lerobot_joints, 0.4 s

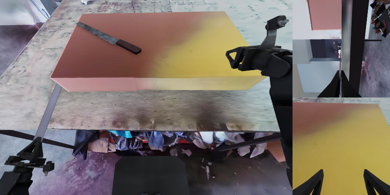R joints -10 34 2 -117 -35 -10 58, 574 -303 214, 88 12 -46, 13 -99 -1, 63. L joints -34 -21 25 75 -52 35 41, 315 469 1, 100 -9 1, 1 0 -100, 2. Torso joints 0. Base. Camera 221 24 503, 50 1 -86, 0 -100 -1
{"right_j1.pos": -9.9, "right_j2.pos": 34.4, "right_j3.pos": 2.4, "right_j4.pos": -117.0, "right_j5.pos": -35.1, "right_j6.pos": -10.3, "right_j7.pos": 58.1, "right_grip.pos": 63, "left_j1.pos": -33.6, "left_j2.pos": -20.7, "left_j3.pos": 25.1, "left_j4.pos": 74.9, "left_j5.pos": -51.9, "left_j6.pos": 34.9, "left_j7.pos": 40.6, "left_grip.pos": 2, "t1.pos": 0.0, "forward.pos": 0.0, "left.pos": 0.0, "turn_left.pos": 0.0}

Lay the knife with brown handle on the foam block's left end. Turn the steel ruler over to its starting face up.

{"right_j1.pos": -9.9, "right_j2.pos": 34.4, "right_j3.pos": 2.4, "right_j4.pos": -117.0, "right_j5.pos": -35.1, "right_j6.pos": -10.3, "right_j7.pos": 58.1, "right_grip.pos": 64, "left_j1.pos": -33.8, "left_j2.pos": -21.1, "left_j3.pos": 25.1, "left_j4.pos": 75.3, "left_j5.pos": -50.6, "left_j6.pos": 33.5, "left_j7.pos": 41.2, "left_grip.pos": 0, "t1.pos": 0.0, "forward.pos": 0.0, "left.pos": 0.0, "turn_left.pos": 0.0}
